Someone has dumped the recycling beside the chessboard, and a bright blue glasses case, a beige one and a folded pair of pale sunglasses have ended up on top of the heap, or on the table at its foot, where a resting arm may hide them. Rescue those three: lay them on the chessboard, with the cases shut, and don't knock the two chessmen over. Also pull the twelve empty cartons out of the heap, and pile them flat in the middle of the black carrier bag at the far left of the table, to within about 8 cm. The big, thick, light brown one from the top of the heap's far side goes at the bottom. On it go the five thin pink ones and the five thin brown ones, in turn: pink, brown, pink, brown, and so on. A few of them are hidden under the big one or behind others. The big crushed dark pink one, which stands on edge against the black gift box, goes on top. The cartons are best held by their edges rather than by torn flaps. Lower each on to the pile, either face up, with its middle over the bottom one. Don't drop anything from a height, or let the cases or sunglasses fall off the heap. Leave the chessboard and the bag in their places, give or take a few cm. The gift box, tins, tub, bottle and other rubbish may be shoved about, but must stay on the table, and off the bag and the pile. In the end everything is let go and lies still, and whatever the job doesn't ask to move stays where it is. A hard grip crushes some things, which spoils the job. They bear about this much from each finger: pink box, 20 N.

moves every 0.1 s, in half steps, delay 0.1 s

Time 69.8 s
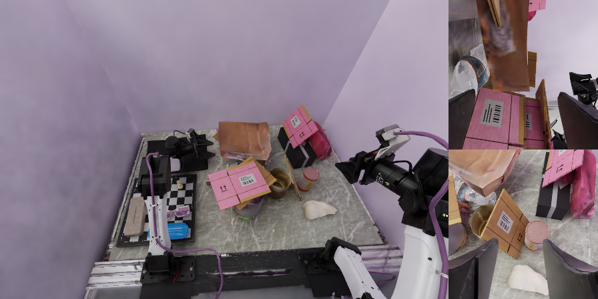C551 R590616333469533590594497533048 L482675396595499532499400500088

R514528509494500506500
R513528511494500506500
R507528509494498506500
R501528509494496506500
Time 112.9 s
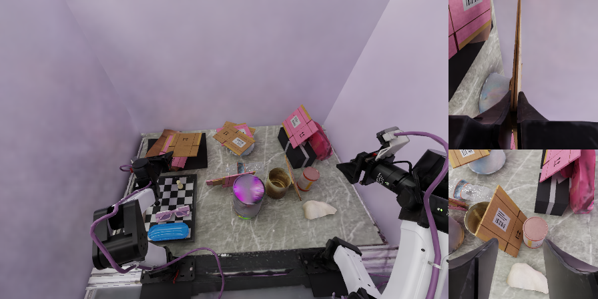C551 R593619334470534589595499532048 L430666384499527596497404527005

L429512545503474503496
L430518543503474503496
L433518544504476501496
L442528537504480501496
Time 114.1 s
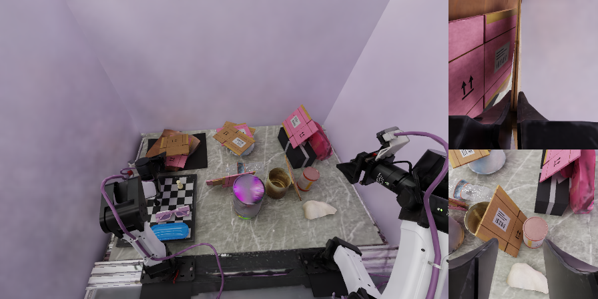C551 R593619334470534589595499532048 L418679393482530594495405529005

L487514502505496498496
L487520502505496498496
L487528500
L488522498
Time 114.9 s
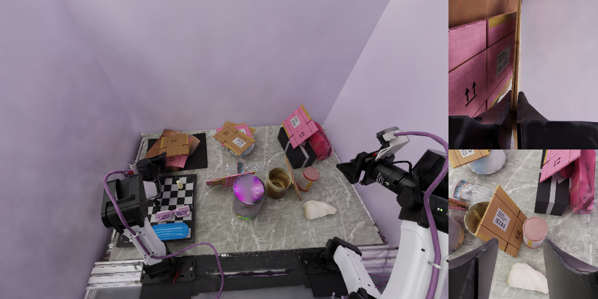C551 R593619334470534589595499532048 L418681393482528594496404527005

L489514496
L491514495
L495510496
hold
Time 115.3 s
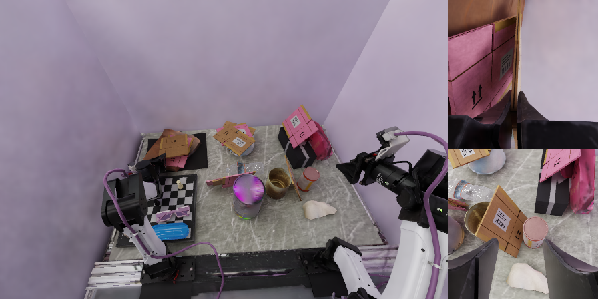C551 R593619334470534589595499532048 L417683393481528594494404527005

hold
hold
hold
hold
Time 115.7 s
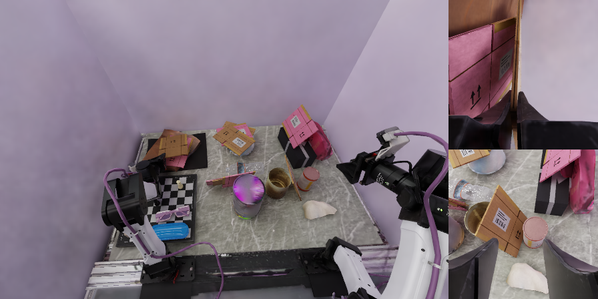C551 R593619334470534589595499532048 L417682393481527594494404526005

hold
L500502500498500499536
L500502500498500499536
L500502500498500499531
hold
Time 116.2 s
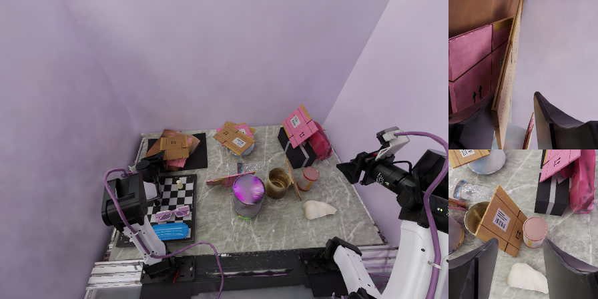C551 R593619334470534589595499532048 L417682393481527594494404526040

hold
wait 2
L499506502490500499500
L501512504484500497500
L499516508470500494500
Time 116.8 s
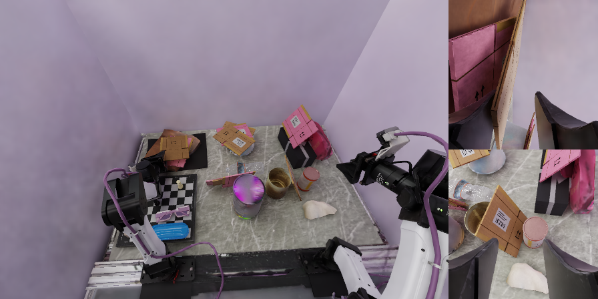C551 R593619334470534589595499532048 L417685392481531593492405531040

L497508516464500494500
L499496502465500496500
L506488483467502497500
L516482448475504500500
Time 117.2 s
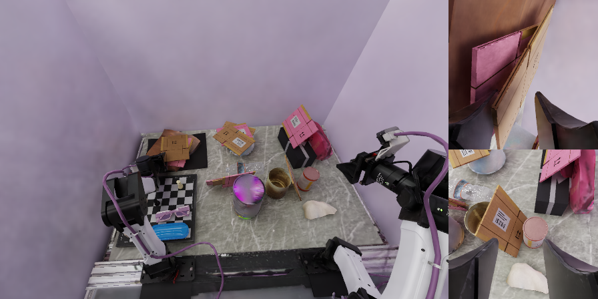C551 R593619334470534589595499532048 L416689393482548586488412546040

L520472433484506503500
L523466436490516511500
L524476438490524518500
L526484456489536526500
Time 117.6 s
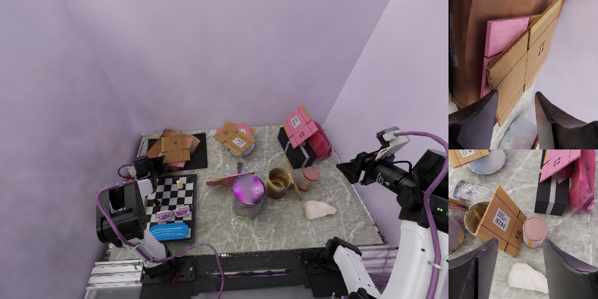C551 R593619334470534589595499532048 L418684385483552583491415552040

L531492466487544529500
L538494471487550531500
L538486475488554534500
L536474481494556534500
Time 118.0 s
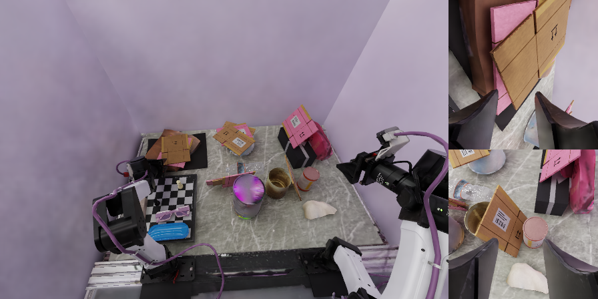C551 R593619334470534589595499532048 L421686380491558581511420559040

L532460488498556535500
L531454490503556535500
L532454488504558536500
L533456486504558536500
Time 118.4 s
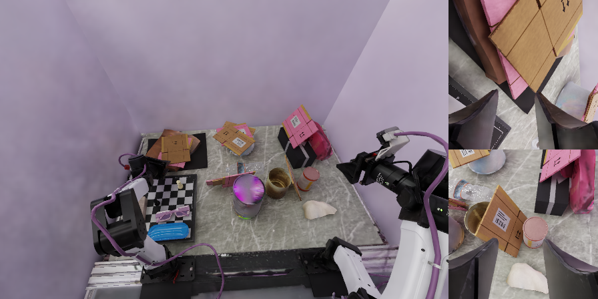C551 R593619334470534589595499532048 L424685378501560580535425556040

L533458486505558534500
L533458486507558534500
L535456485510560533500
L537458486510560533500
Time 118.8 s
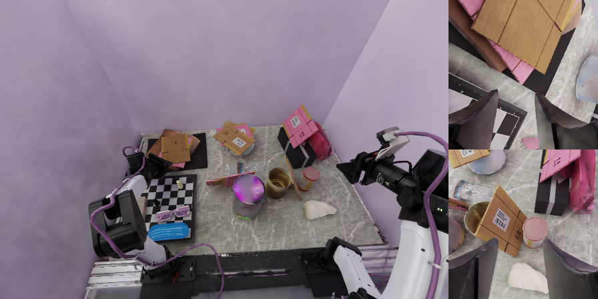C551 R593619334470534589595499532048 L427683376511562578558432546040

L540456484512560532500
L540454484515560531500
L542456483515562531500
L544454484517562529500
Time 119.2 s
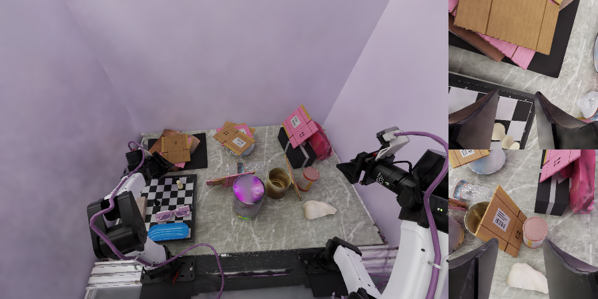C551 R593619334470534589595499532048 L430682373520563575575441530040

L545454486518564528500
L548456483520564526500
L548456483520564526500
L549456481523564525500
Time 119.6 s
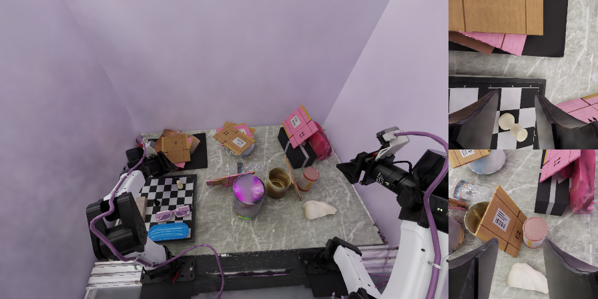C551 R593619334470534589595499532048 L434680371530564571586450508040

L549456481523564525500
L551454482525562524500
L552456480528562523500
L552456480529562521500
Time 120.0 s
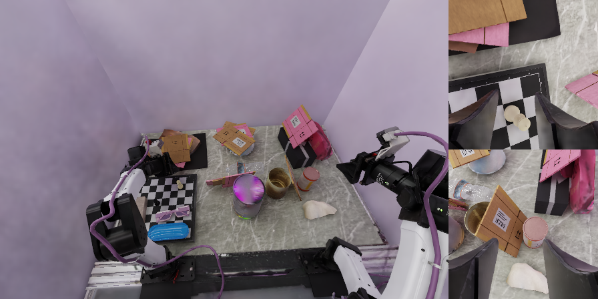C551 R593619334470534589595499532048 L438679369540564566591461483040

L552456480529562519500
L552458478530562517500
L554458479532562518500
L555458477534564516500
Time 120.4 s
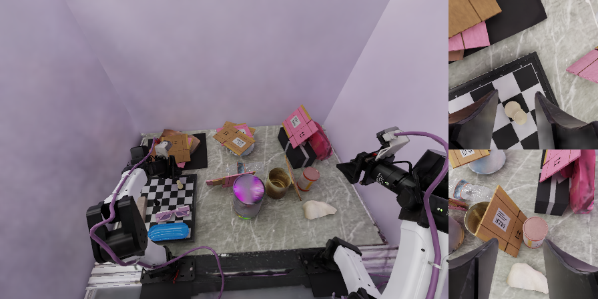C551 R593619334470534589595499532048 L442678366549562561587473459040

L555460475535562515500
L558462474536562513500
L559466472535562510500
L563472467535562508500
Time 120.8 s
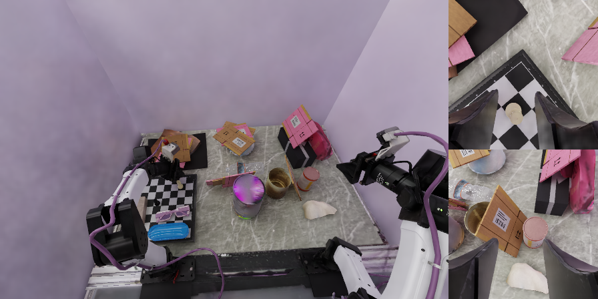C551 R593619334470534589595499532048 L447676364557560556576488436040

L564478463533560508500
L565482459534560506500
L570486453534560506500
L571492449535558504500
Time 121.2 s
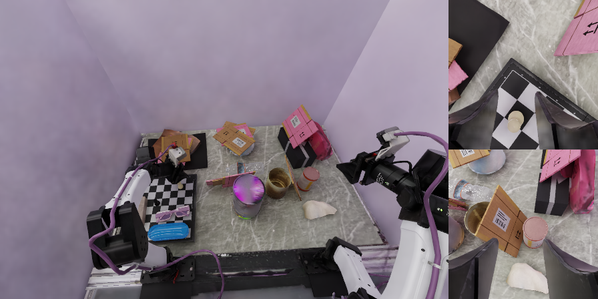C551 R593619334470534589595499532048 L452675362565557550559504419040

L574494448535558502500
L576494448534556499500
L572492453533550497500
L566492458529544495500
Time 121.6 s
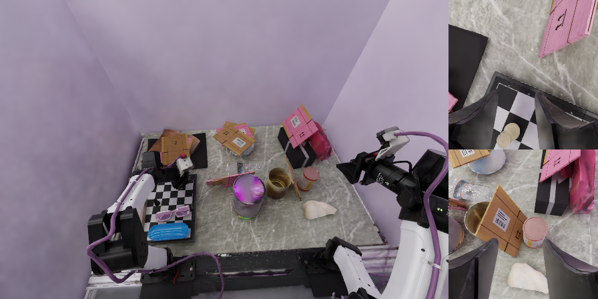C551 R593619334470534589595499532048 L460677356573554542539519410040

L558490461524536493500
L551486469522528493500
L545486474518524491500
L543486475516520491500
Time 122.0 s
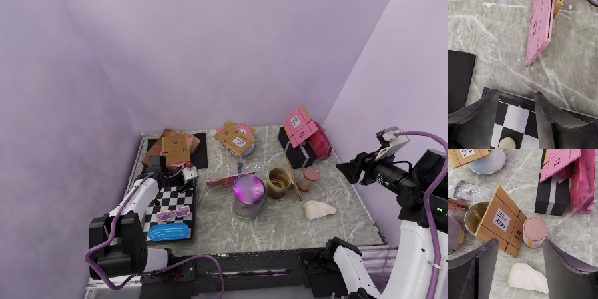C551 R593619334470534589595499532048 L465679352576552538528527408040

L540484476514518490500
L540486476512518489500
L540486476510518491500
L537486479510518491500
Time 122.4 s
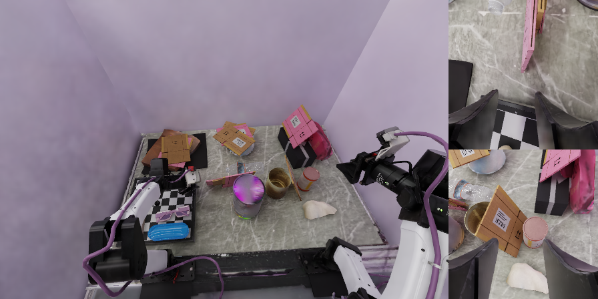C551 R593619334470534589595499532048 L467679351577551538524531408040

L531486479506514489500
L526486480506512489500
L524484481504512489500
L523484483503512491500
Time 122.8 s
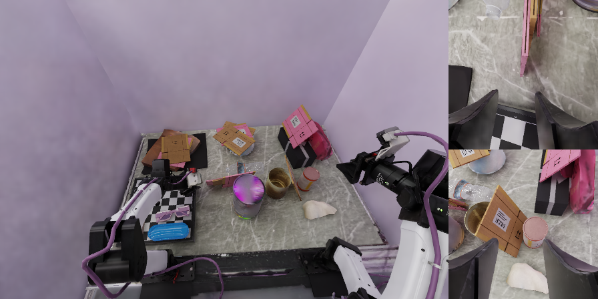C551 R593619334470534589595499532048 L468679351578550537523533408040

L523484483501512490500
L521486484501510490500
L516490484501508492500
L508496488498504495500
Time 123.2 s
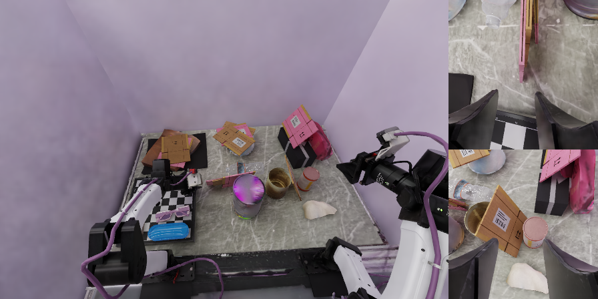C551 R593619334470534589595499532048 L471677350581547535520534408040

L505502491
L502506494
L499506497
L498506499
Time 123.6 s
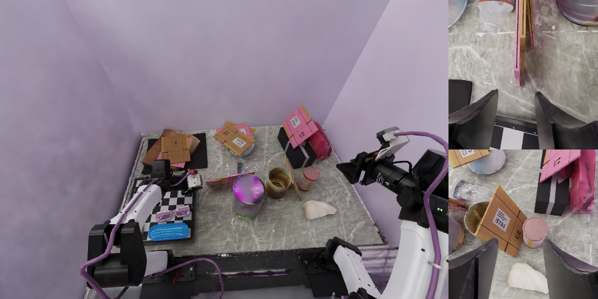C551 R593619334470534589595499532048 L472677349582546534519533408040

L498504499
L497504501
L497504501
L497504501
L497504501
L497504501
L497504501
L497504501
L497504501
L512510508499500502494
L526516516499500502494
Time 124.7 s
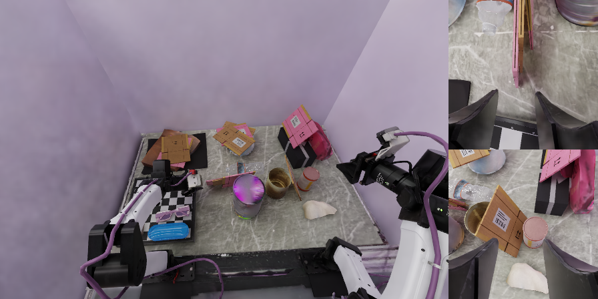C551 R593619334470534589595499532048 L472677349582546533519533408039

L526516516499498502495
L526518522
L518512526504494501500
L519510530506494502500
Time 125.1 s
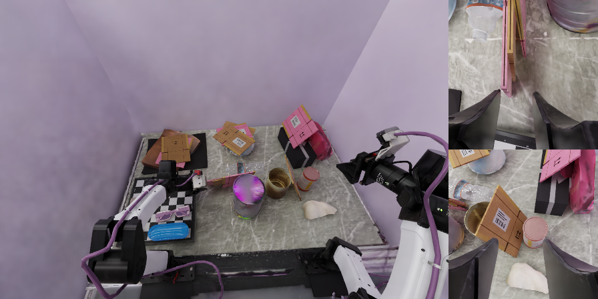C551 R593619334470534589595499532048 L477680349583547531518531406035

L514506526506496502500
L510504525506496502500
L508504524506496502500
L512506521506496502500
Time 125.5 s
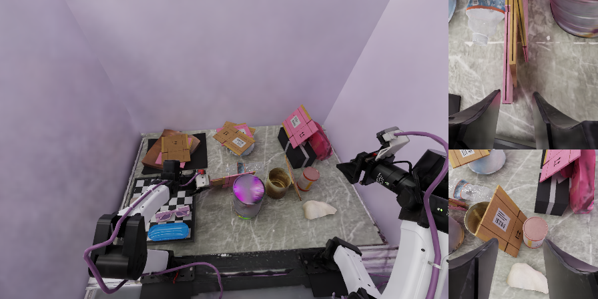C551 R593619334470534589595499532048 L479681350583547531518531407035

L514506520506496502500
L514506520506496502500
L510504520506496502500
L505502521506496502500
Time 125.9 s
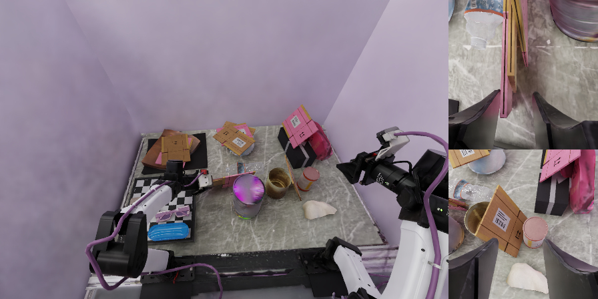C551 R593619334470534589595499532048 L482682351583547531518531407035

L500500519506494502500
L498498516506496502500
L499498515504496501500
L500498513
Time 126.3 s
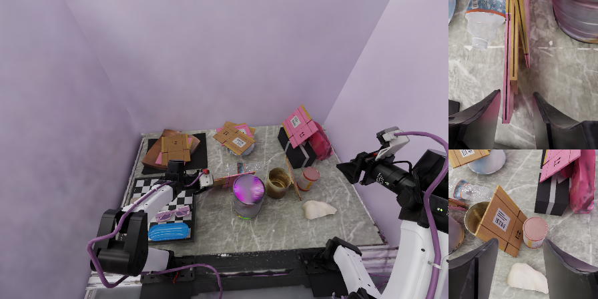C551 R593619334470534589595499532048 L482683352582547532518531407035

L500498513
L499498510
L500498506
L501496504
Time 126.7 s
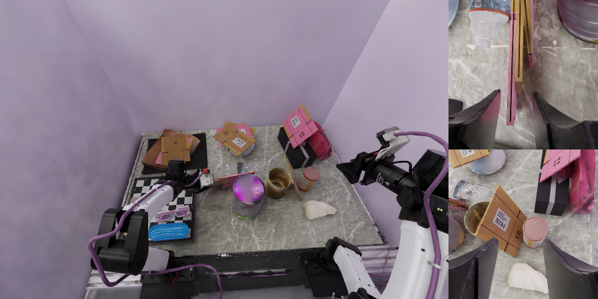C551 R593619334470534589595499532048 L482683353582547533519532407035

L499496502
hold
hold
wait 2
L500498500503500499466
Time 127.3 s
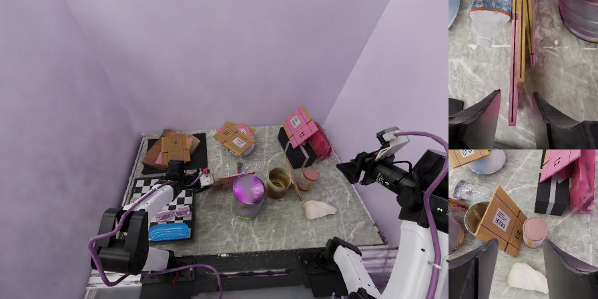C551 R593619334470534589595499532048 L482683353582547534520532407035

L500498500503500499466
L500498500501500498478
hold
hold
